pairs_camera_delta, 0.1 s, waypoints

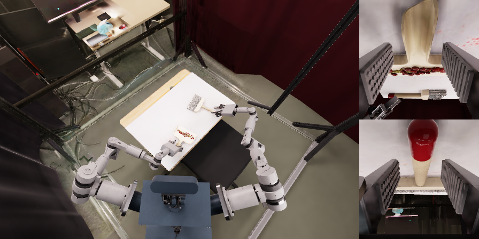R 283 -74 1550, -66 -3 75, -49 77 -41, 44. L -12 183 1417, 34 -11 93, -85 -46 25, 49. Camera 1373, -1 -46 -89

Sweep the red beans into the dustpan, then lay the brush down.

R: position x=+0 y=-6 z=-11 rotation rx=+0.5 ry=-0.4 rz=+0.1 grip=+8 | L: position x=+0 y=-7 z=-12 rotation rx=+0.8 ry=+0.2 rz=-0.3 grip=+7
